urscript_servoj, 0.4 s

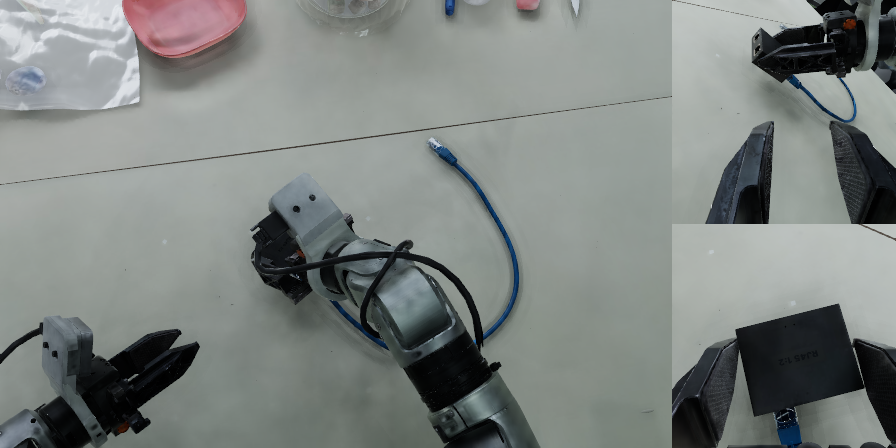R joints -57 -17 20 20 28 56 17, 405 -17 44, 55 52 -66, 63 -77 -10, 64. L joints -11 29 10 -18 -49 51 -32, 294 83 81, 60 -77 -21, -58 -60 55, 31. Camera 94 -49 746, 42 -3 -91, -8 -100 0
servoj([-1.0007, -0.3011, 0.3428, 0.3543, 0.4850, 0.9841, 0.2962]) # right
rq_move(64) # right
servoj([-0.1905, 0.5007, 0.1782, -0.3130, -0.8551, 0.8983, -0.5581]) # left
rq_move(163) # left

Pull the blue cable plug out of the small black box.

servoj([-0.7667, -0.1218, 0.1077, -0.0223, 0.5713, 1.0467, -0.0422]) # right
rq_move(185) # right
servoj([-0.2582, 0.3472, 0.1600, -0.2532, -0.8945, 0.9192, -0.4448]) # left
rq_move(166) # left
